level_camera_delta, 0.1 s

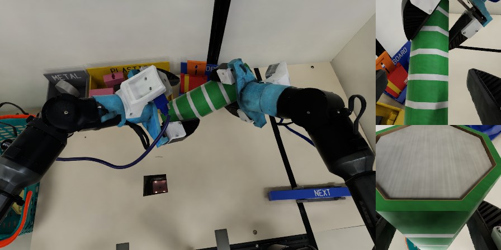R 95 462 306, -46 68 57, 48 73 -48, 68. L -1 430 254, 76 50 41, 39 14 -91, 91. Camera 706, 2 91 42, 100 -2 0

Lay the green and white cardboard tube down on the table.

R497492498502500501461 L500500500500500500501
